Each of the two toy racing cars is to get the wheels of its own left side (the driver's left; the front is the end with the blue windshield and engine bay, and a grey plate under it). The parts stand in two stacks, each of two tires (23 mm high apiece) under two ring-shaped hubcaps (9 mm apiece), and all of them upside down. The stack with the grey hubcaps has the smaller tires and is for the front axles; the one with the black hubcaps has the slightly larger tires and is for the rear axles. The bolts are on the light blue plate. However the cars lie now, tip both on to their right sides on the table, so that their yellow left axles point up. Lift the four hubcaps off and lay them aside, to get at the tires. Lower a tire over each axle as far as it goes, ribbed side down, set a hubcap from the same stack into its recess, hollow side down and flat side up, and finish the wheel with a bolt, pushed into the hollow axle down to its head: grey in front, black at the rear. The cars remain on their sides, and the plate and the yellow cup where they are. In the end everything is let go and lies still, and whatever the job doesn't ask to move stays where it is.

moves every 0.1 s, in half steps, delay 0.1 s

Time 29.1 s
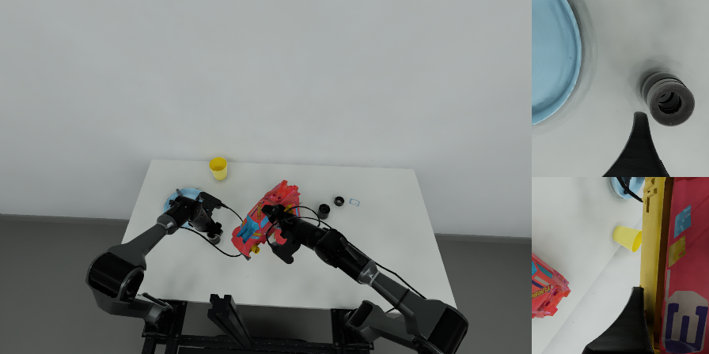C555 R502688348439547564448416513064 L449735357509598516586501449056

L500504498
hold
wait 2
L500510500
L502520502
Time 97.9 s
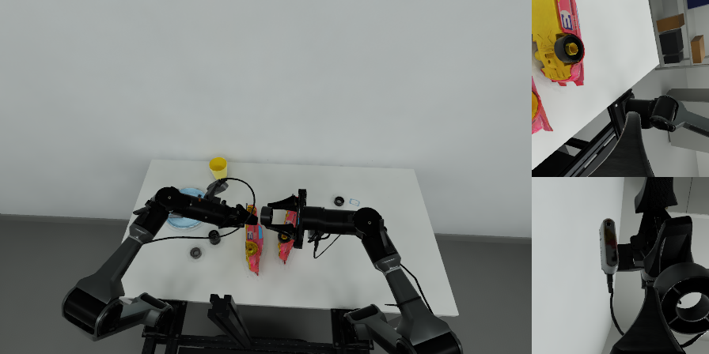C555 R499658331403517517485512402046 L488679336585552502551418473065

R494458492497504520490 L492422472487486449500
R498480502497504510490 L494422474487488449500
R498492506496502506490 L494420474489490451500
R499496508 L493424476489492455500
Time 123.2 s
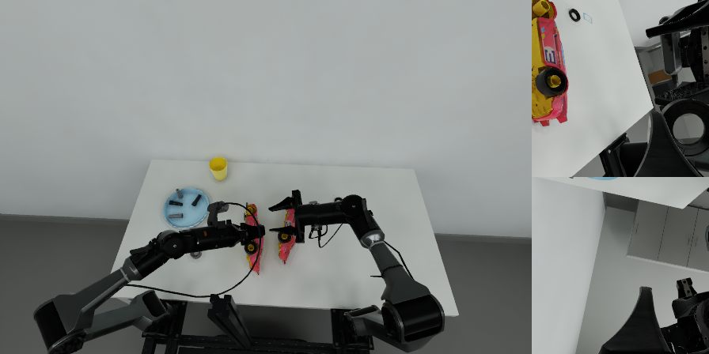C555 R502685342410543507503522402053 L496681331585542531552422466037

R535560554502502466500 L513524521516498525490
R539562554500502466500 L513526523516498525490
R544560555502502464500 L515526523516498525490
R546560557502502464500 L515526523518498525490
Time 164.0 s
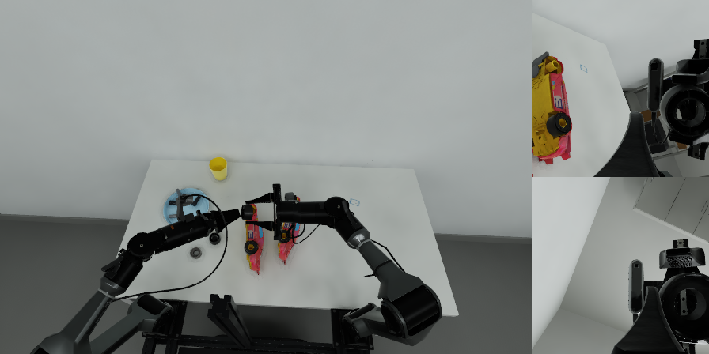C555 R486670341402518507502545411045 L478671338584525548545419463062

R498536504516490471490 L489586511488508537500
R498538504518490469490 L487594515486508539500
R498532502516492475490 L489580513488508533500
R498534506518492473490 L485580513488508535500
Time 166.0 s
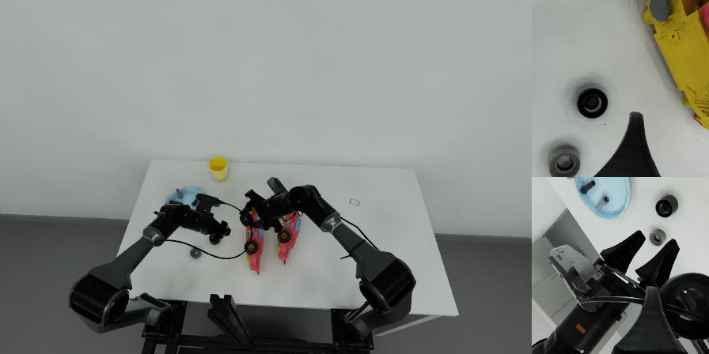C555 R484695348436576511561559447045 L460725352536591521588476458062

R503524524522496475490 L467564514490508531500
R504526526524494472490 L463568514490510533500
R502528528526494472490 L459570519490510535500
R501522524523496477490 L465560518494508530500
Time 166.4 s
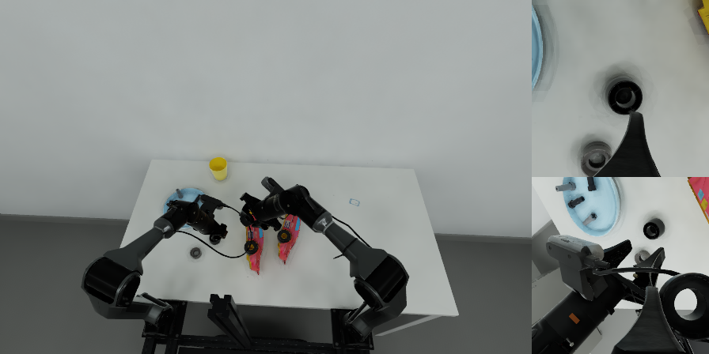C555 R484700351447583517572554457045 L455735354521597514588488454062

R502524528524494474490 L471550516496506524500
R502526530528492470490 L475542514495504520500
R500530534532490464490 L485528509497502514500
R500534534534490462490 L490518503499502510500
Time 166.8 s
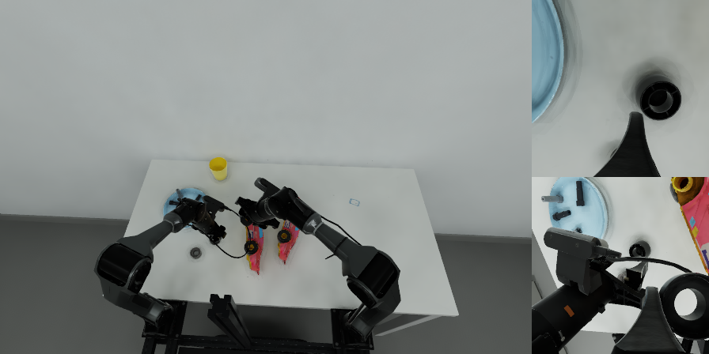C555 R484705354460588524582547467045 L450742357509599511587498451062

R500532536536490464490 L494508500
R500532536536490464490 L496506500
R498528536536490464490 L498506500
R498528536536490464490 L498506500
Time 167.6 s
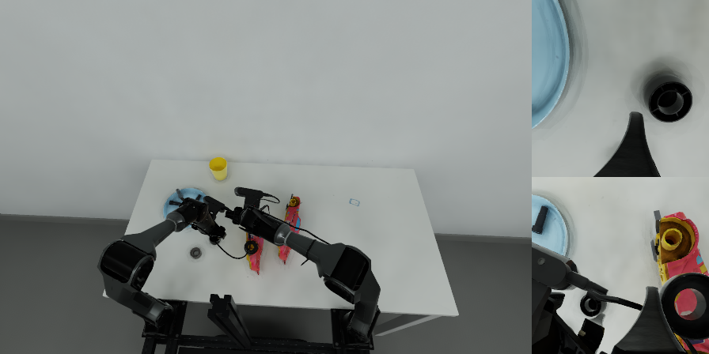C555 R483717362490587549598517490045 L449744357505599511587501450062

R502506526515496487490
R502504526513496489490
R501502524511496491490
R499500520510498495490
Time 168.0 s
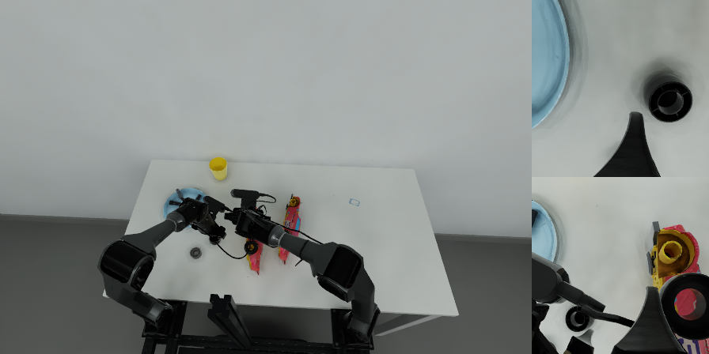C555 R483721365496584554599508494045 L449744357505599511587501450062

R499498520508498498490
R499498522508500500490
R499496524506500500490
R501494522506500500490
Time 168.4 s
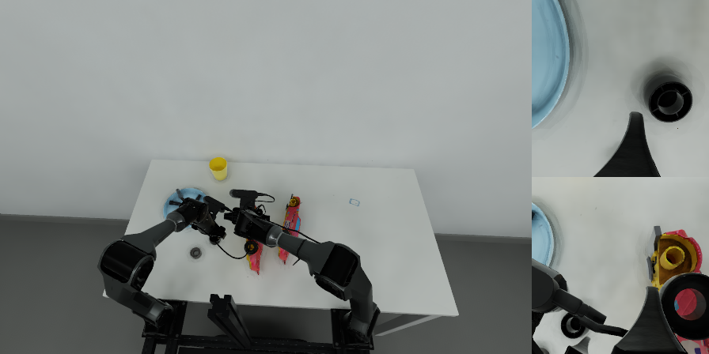C555 R483722367498583556600506495045 L449744357505599511587501450062

R503492518506500500490
R505492514
R505492512
R505492512
R505492512
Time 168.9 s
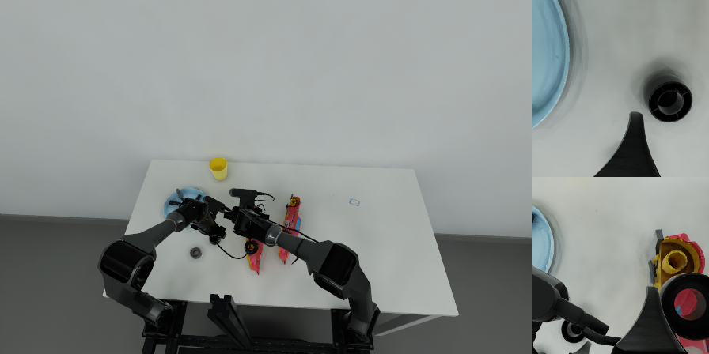C555 R483722368498583556600506495045 L449744357505599511587501450062

R505494510
R504496506
R502496502
hold
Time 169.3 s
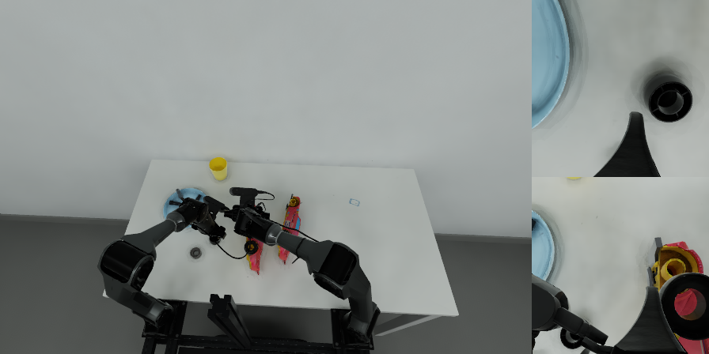C555 R483721369498582558600506495045 L449744357505599511587501450062

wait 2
R502502506 L500512500
R503506512 L500524500
R504512526500502496490 L500542500
R502518532 L500552500
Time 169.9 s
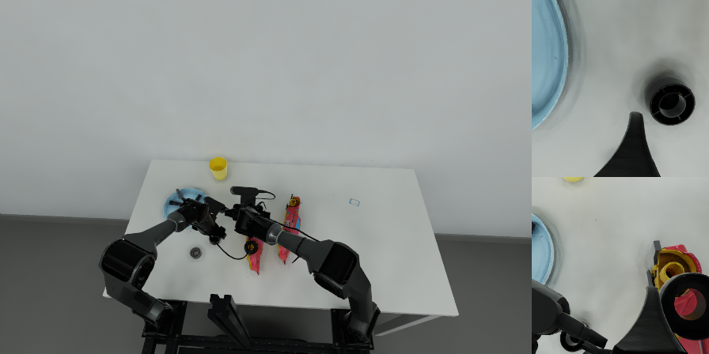C555 R484721370498581558600507494045 L449746357505599511587501450062

R500518530 L502544500
R500518526500500494490 L502536502
R497516522 L502532502
R497512516 L502522500
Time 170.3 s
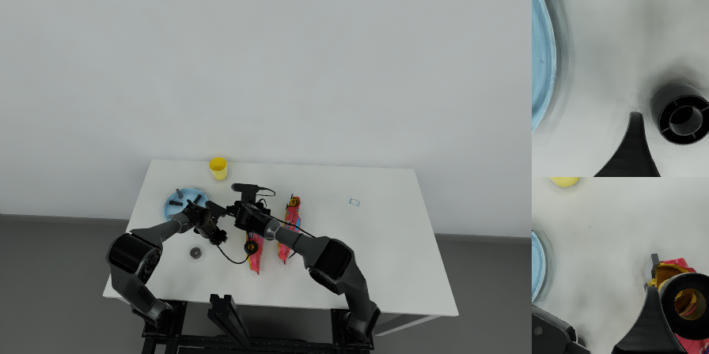C555 R484724375500582558600505493045 L449753357505599511587501450062

R497512510 L502512498
R494512504 L502504498
R494512502
R494514502
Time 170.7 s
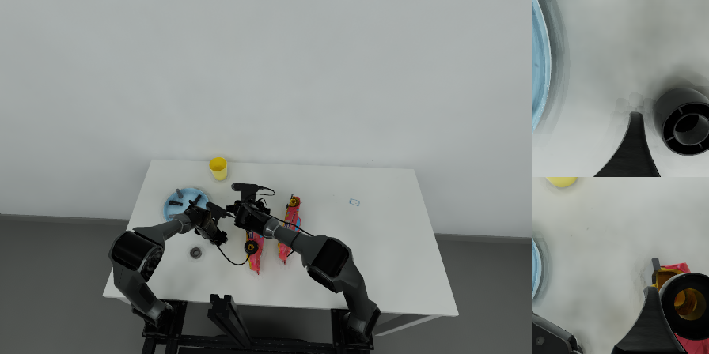C555 R484726376501582558600504493045 L449755357505599511587502450062

R496516500
R496518500
R498514498
R498512498
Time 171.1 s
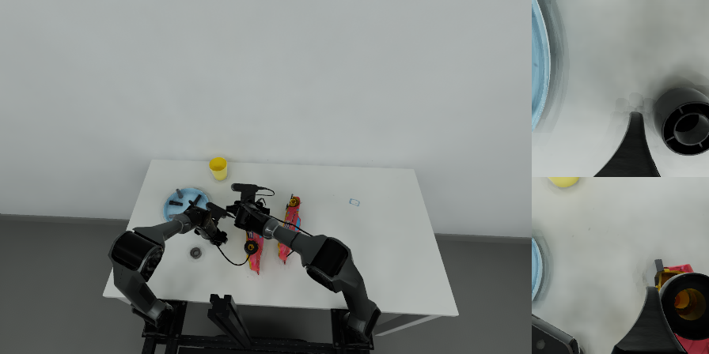C555 R484727376500581558600504494045 L449755357505599511587502450062

R498510498
R498508498
R498508498
R498508498
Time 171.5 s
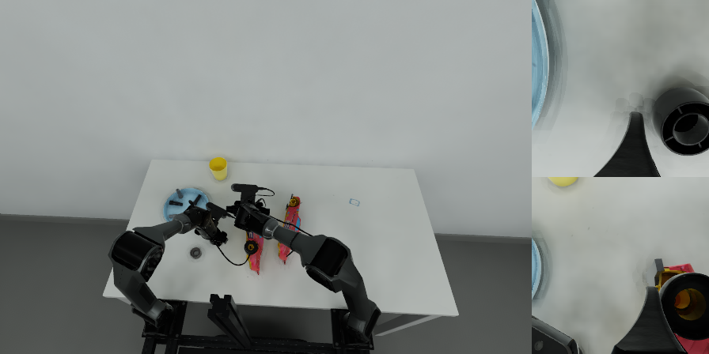C555 R484727376500581558600504494045 L449755357505599511587501450062

R498506500
hold
R498502502
R498500504
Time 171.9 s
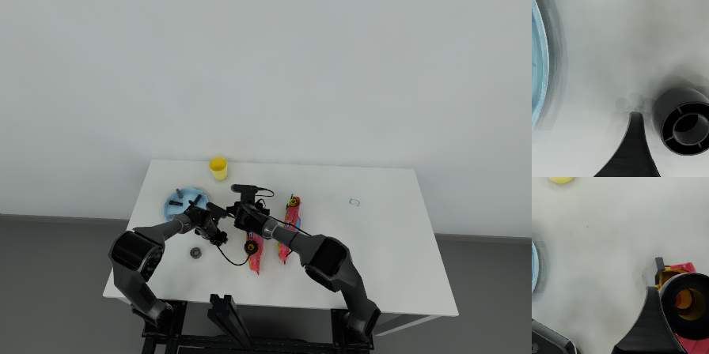C555 R484728376501582558600503494045 L449755357505599511587501450062

R498500506
R498500506
R499502508
R500504508
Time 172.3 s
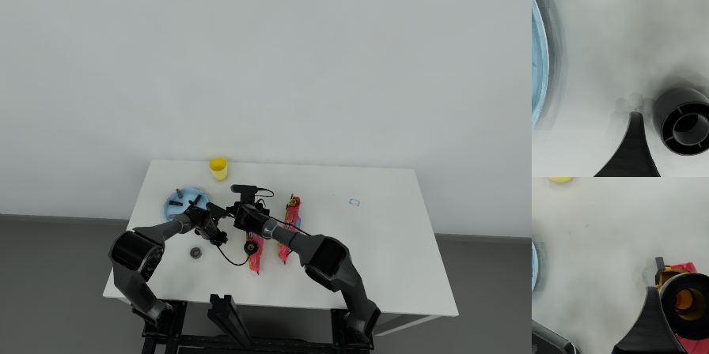C555 R484729376501582558600503494045 L449755357505599511587501450062

R500504508
R502504506
R502502504
R502500504
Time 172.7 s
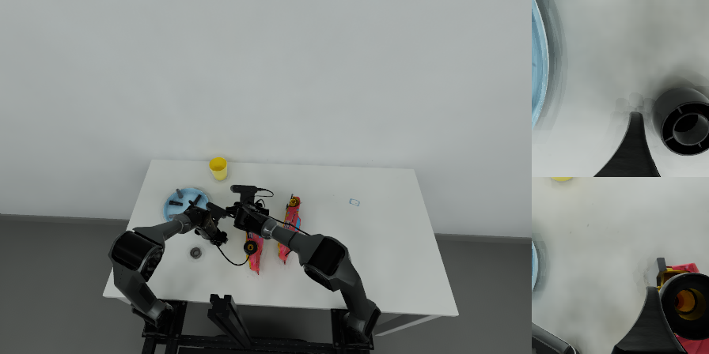C555 R483730377501582558600503494045 L449755357505599511587501450062

R504500504
R504498504
R504498504
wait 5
R500504500490500501490 L500500500500500498471
R498508502480500499490 L500500500500500498471
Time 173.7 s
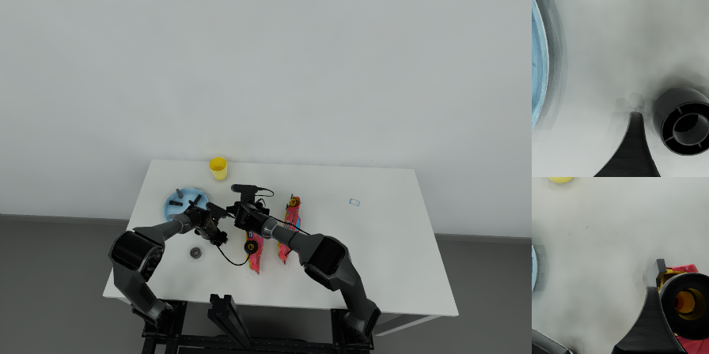C555 R484730377501582558600504494045 L449755357505599511587501450056

R498514502476500499490 L498500500500500500483
R500518498474500500490 L498500502500500500490
R502514494482500499490 L498500500500498500490
R500510492490500499490 L498500500500500500490
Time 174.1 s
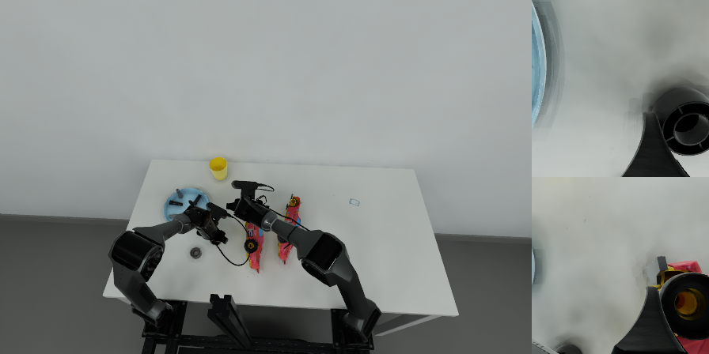C555 R484731379500587549600503493045 L450755357505599511586501449045

R498504492494500498514
R498502492496500500511
R498502492496500500507
R498504492
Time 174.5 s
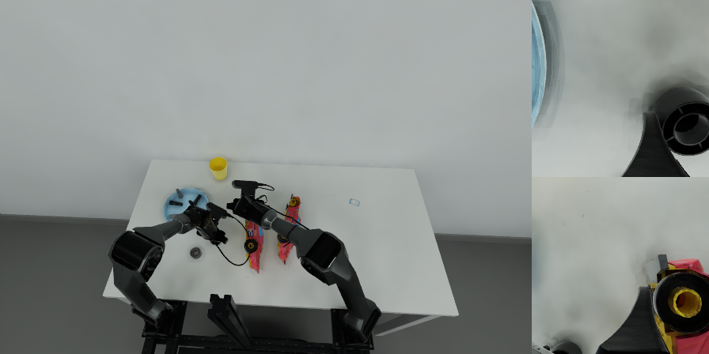C555 R484732378500588547600503494055 L450755357505599511586501449045

R499490490
R499474488
R507452486494504504508 L500488500
R513434483489506509508 L500476500
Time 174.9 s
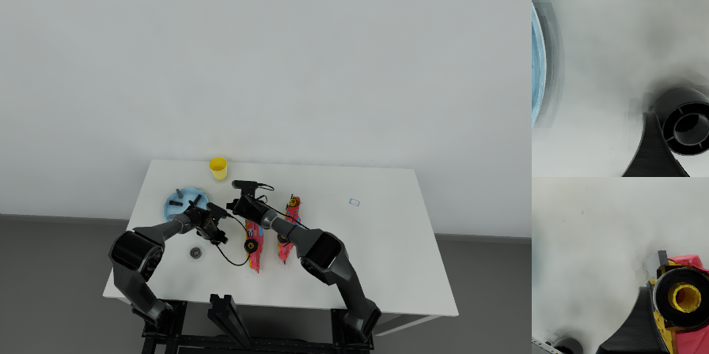C555 R484731377501589545600503493056 L450755357505599511586501449045

R523422481479510519500 L512446495501500492490
R533422482474512528500 L523414491505502482490
R534414472474512536500 L545390485508504467490
R528408462477512542500 L559378480509506459490
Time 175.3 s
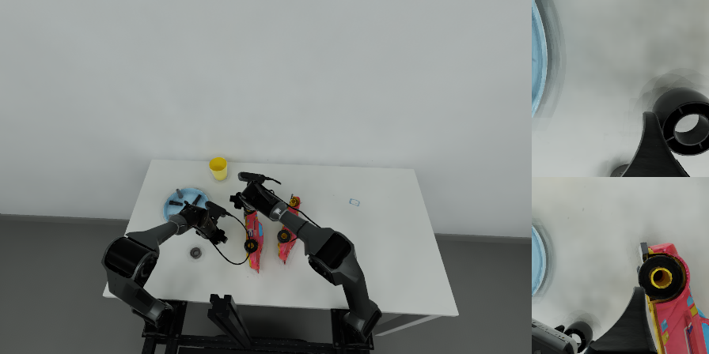C555 R488720375494594535598511486062 L451748355511599511586497449045

R521396449481510545500 L567376476511508453490
R520396439483510547500 L566374472511510451490
R522398431483510547500 L564376470513512451490
R522400429485512547500 L564376470513512451490
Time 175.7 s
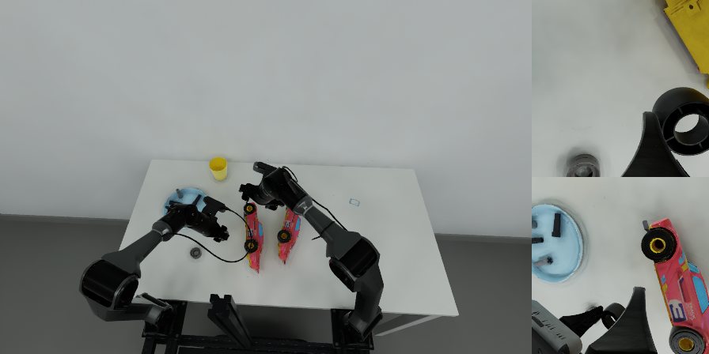C555 R491705369476593527593531478062 L460733352531594515582481447045

R523406426485512545500 L562376468513512451490
R525410426485514545500 L562374468513512451490
R527416426483516545500 L560372466513512451490
R528420428483516547500 L558372464513512449490
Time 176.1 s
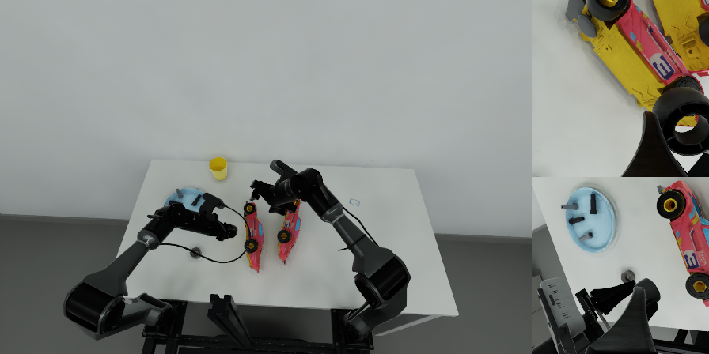C555 R495689358454586523580551469062 L469716347555581518572464441045

R526426432481516547500 L554372463513512449490
R524428436481516547500 L552372461513512449490
R520430441483516547500 L550370461513514449490
R519432445483516547500 L548370461515514449490
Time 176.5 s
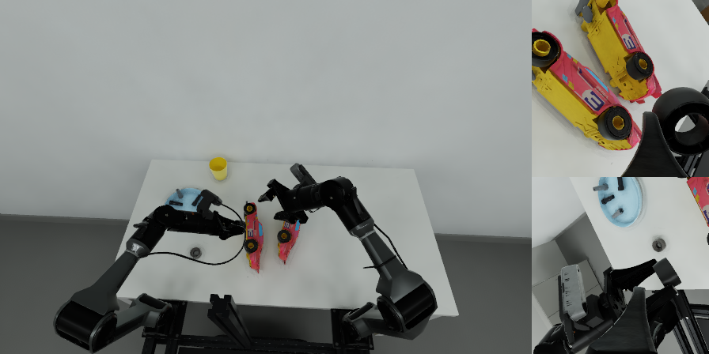C555 R501674346434572521559567456062 L479696342577560520556448435045

R515434449485516547500 L544368459515514449490
R511432453485516549500 L541368457515514449490
R505432458487516549500 L537366458515514449490
R502430462489518551500 L535366456515516449490
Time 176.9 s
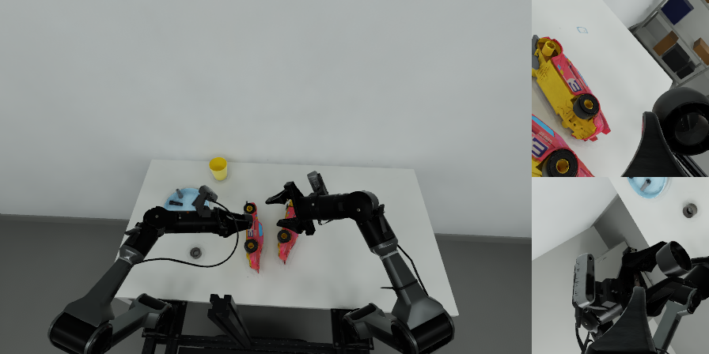C555 R503664337420556521538575446062 L485679338591537519539440430045

R500440468491518547500 L529376456515516455490
R500450474494516540500 L523394458514514461490
R501460480494514532500 L518412461512512469490
R501468486496512526500 L514426465510510475490
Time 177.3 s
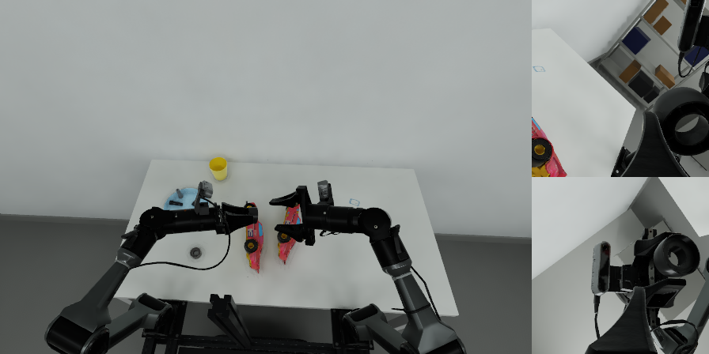C555 R504655331411538526516579441062 L490664334598515516522436426045

R495474488496512524500 L510434471511508479490
R489480491495512522500 L506442476511508481490
R487484491495510520500 L505448478509506483490
R490486493495508518500 L503454478509506485490
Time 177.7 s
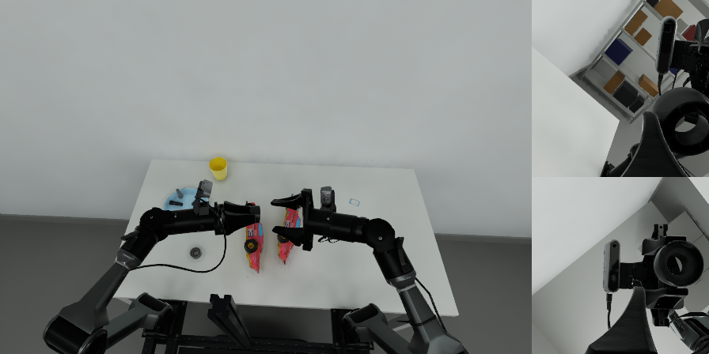C555 R503652329409528530504579439062 L492658332599505513513436424045

R488490497497506512500 L503462482507504490490
R484492501499504510500 L501468484508504494490
R482496505499504508500 L499472486508504496490
R486500507498504504500 L499474486508504496490
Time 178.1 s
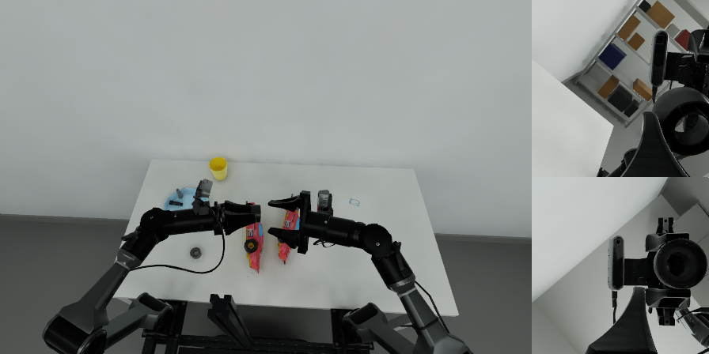C555 R501650328408524531499578438062 L493655331599502512511436424045

R490502507 L499476486506502496490
R495502508 L499478486506502496490
R499504508 L499480488506502496490
R499504508 L500486492
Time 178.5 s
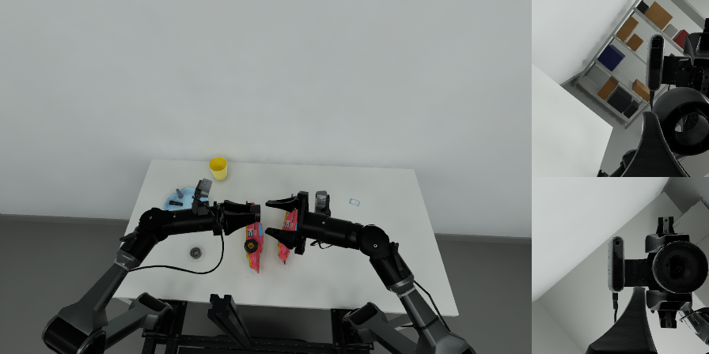C555 R499650327408522531497578437062 L492654330599500512510438422045

R499504510 L500492496
R499504510 L500498496
R499502508
R498502504
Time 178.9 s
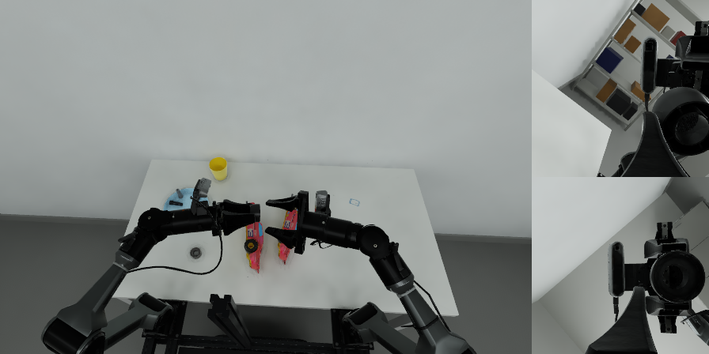C555 R499650328408521532496578438062 L492652330599499512509439421045

hold
hold
hold
R490504505
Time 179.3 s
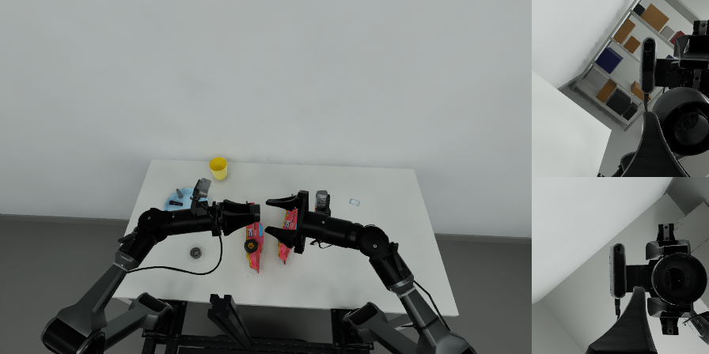C555 R499649328408521533496578438062 L492652329599499512509439421045

R481506509
R477506511
R485504509
R489502509
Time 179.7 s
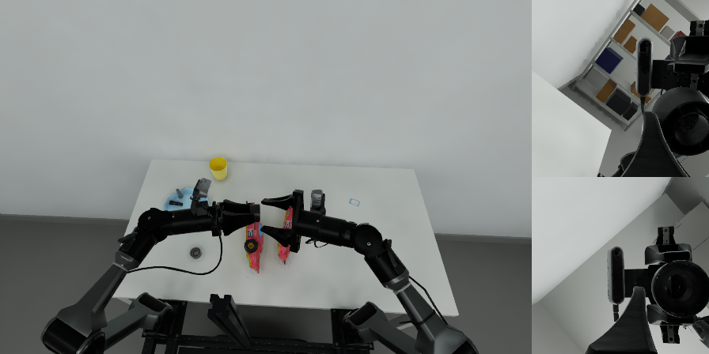C555 R496651329408522532497578437062 L492652329599499512509439421045

R488500507
R486500507
R484500507502498500500
R484500507
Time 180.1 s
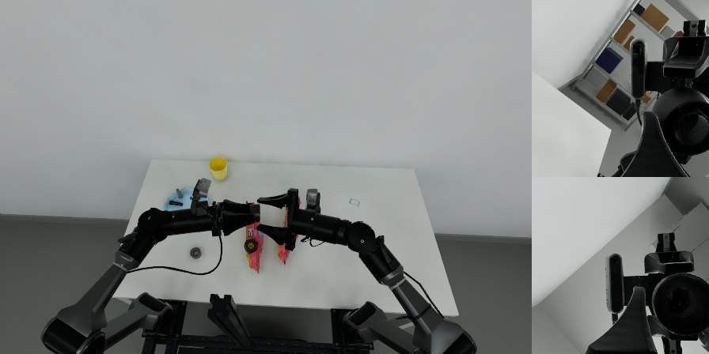C555 R494653331408523532497577436062 L492652329599499512509439421045

R490496505
R494490502
R498488500
R500488498
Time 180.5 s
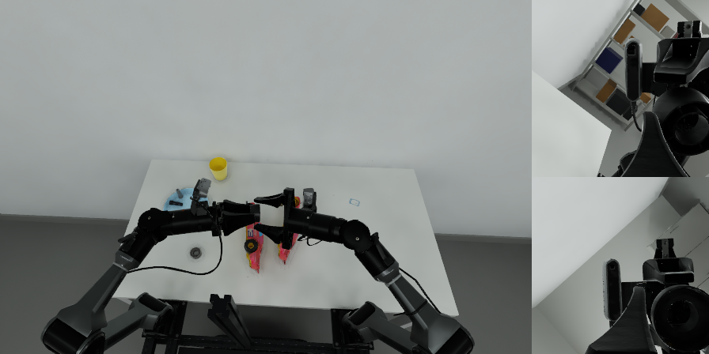C555 R493654332408524532498577436062 L492652329599499512509439421045

R500488498
R500488498
R500490498
R500494498502500500471
R500496498500500500471
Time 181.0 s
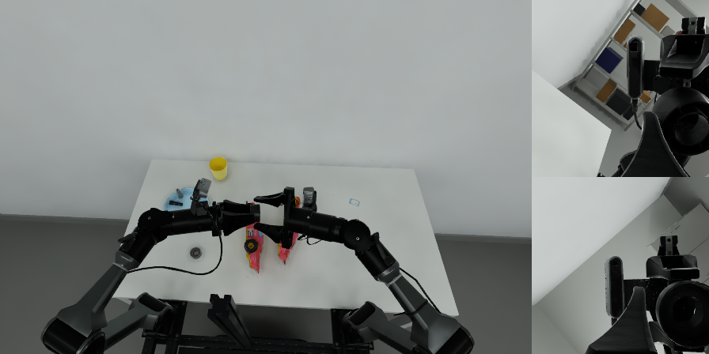C555 R492653332408523532498578437056 L492652329599499512509439421045

R500498500500500500483
R500500500500500500489
R500500500500500500489
R500500500500500500489
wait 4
L500500502498500500519
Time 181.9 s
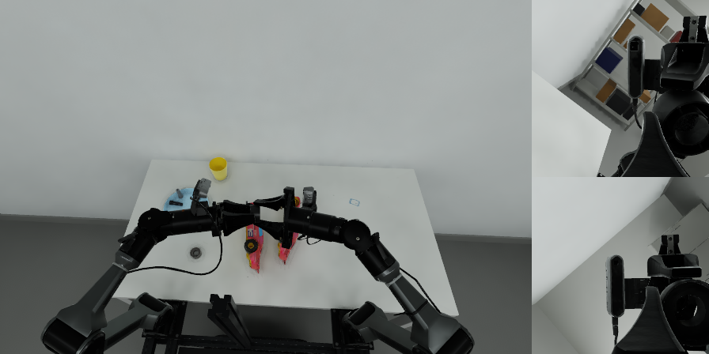C555 R492652332408523532497578437045 L492652329599499512509439421044

L500500502498500500519
L500500502498500500513
hold
hold
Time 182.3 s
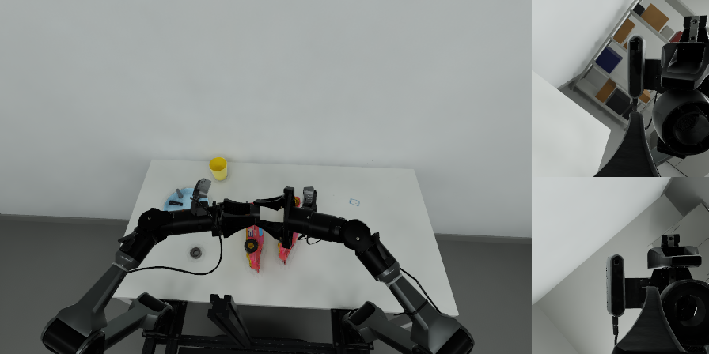C555 R492652332408523532497578437045 L492652329599499512508439421062

hold
hold
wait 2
R510502497500500498490 L488500501
R520504497502500496490 L476504499500500502500
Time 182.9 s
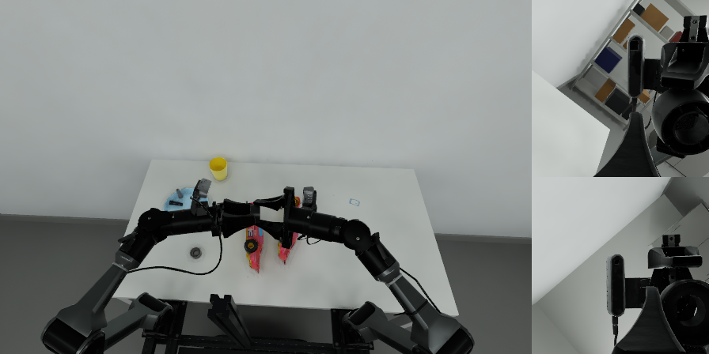C555 R492652332408523532497578437045 L492652329599499511508438422062

R526522504505500482490 L464526500501500512494
R531540510508500471490 L458550499501498522494
R527554518512498461490 L466578502502498532500
R522564527513498457490 L476594505500498538500
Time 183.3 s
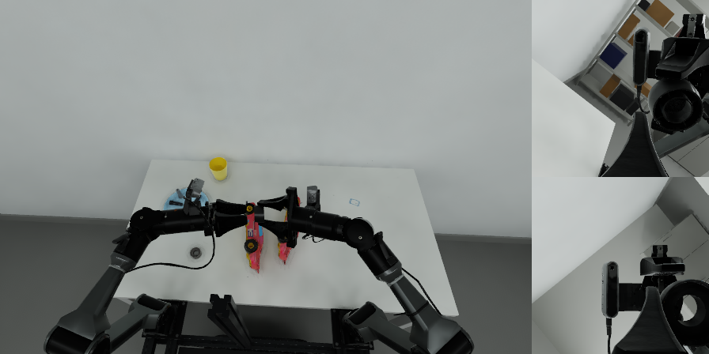C555 R496656333410530533504579439045 L487655330599504512512439422057

R516556525510498463490 L484584507500498534500
R516558529510498463490 L483586509500498534500
R518560531510498461490 L479590511498498536500
R518554527510498465490 L481584511498498532500
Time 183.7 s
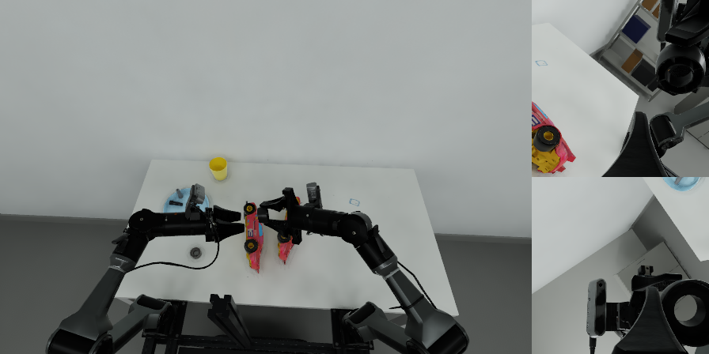C555 R498664337417545534520580444045 L484668331597522513524443421057

R520556529510498463490 L477588513498498534500
R520558531512498461490 L473592516498496536500
R518554527510498463490 L473584516498496534500
R518556529510496463490 L469588518498496536500
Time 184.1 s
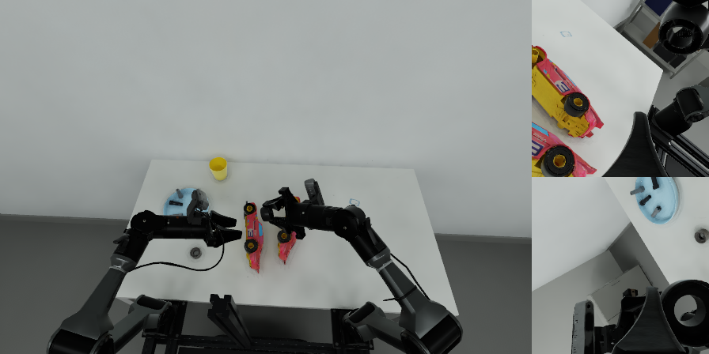C555 R501673342427558537535578448045 L480679332591538514533449421057

R520556531510496461490 L465592520496496538500
R520552527508498465490 L465584520496496534500
R522554529510496463490 L459586521498496534500
R524554533510498461490 L455586523498496536500
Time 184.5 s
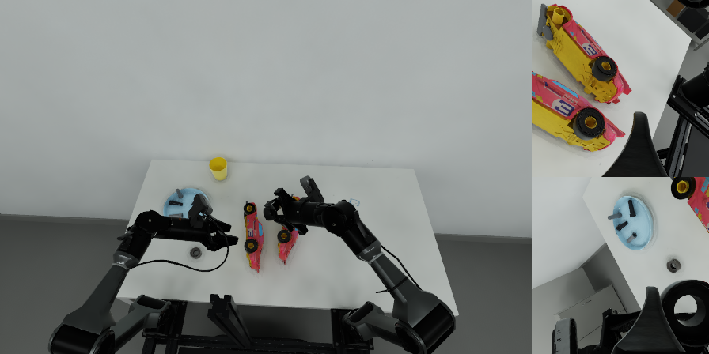C555 R503681347438568539550573453045 L475691333583555512542455421057

R522550531510498463490 L459580521500496534500
R524550531510498463490 L455580521500496536500
R526552532510498461490 L449584521500496536500
R524548533508498465490 L451578521500496534500
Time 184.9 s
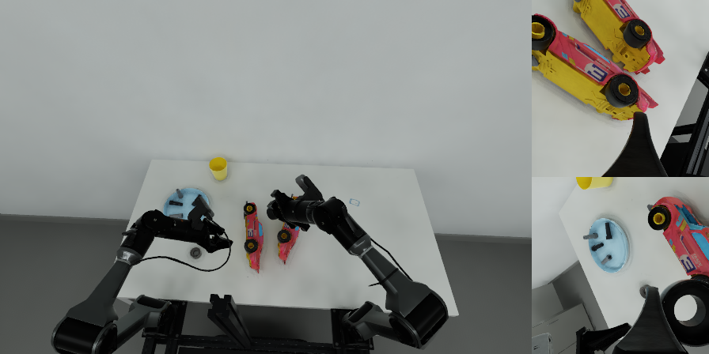C555 R506689352452577542564564458045 L469703335572569513550462422057

R526548534508498463490 L447578519500496536500
R528550536510498463490 L443578520500496536500
R526544532510498465490 L445574519498498534500
R528546534510498463490 L441574518498498534500
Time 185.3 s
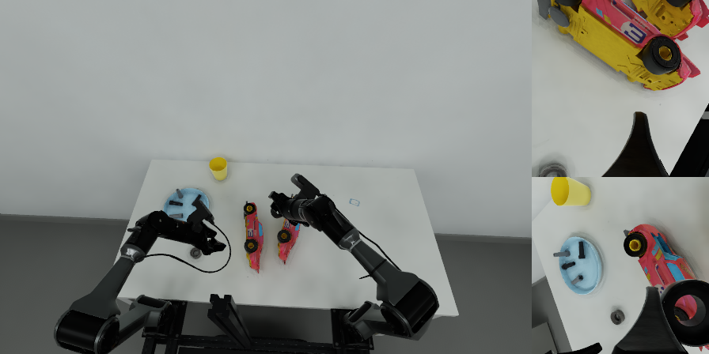C555 R509697358466583545576552462045 L461714337558580512556471422057

R528548536510498463490 L437574518498498536500
R526546534508498465490 L439570516500498534500
R526548536510498465490 L435570516500498536500
R528548538510498463490 L431570516500500536500
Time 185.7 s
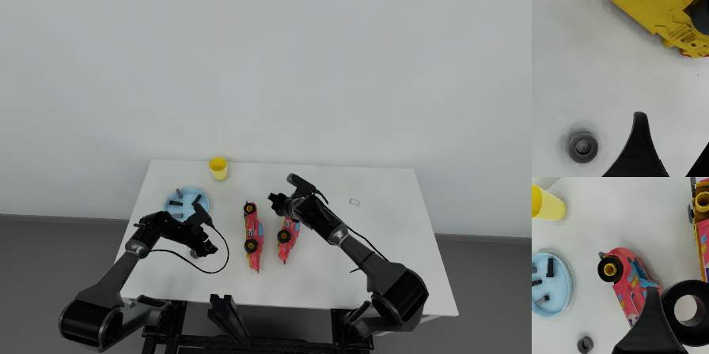C555 R513704363481585548585539465045 L453724339543590511560480423057

R528546536510498465490 L433566516500500534500
R528548536510496463490 L431566516500500534500
R528546534510496465490 L433562514500500534500
R526540532510496467490 L437556512500502532500
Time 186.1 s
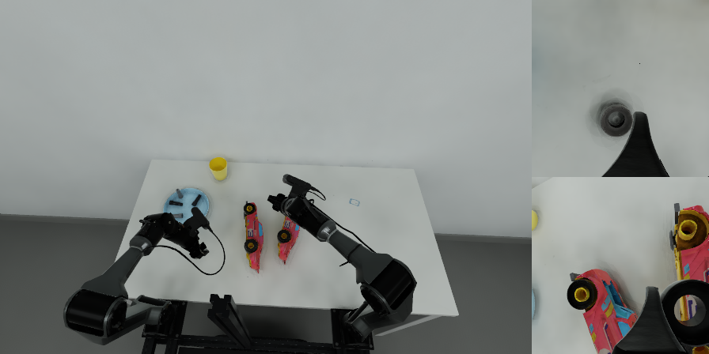C555 R516711368495585552591525468045 L444732340529595510562489422057

R522530525506498476490 L451544511499502524500
R519524523507498480490 L462534508501502518500
R517524523505498484490 L470526508501500514500
R517522523505498486490 L474524506501500512500
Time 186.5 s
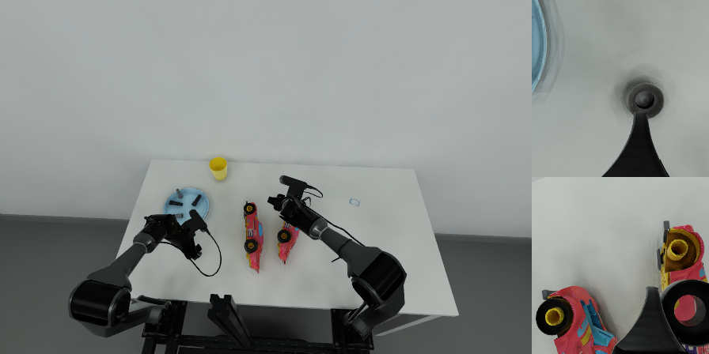C555 R519716373506583555595512471045 L436739342515598508562497422057

R517520521503498488490 L476520505501500510500
R517518517503500488490 L478518503501502510500
R517514515501500490490 L482516503502502508500
R517512515501502492490 L486514503502502506500
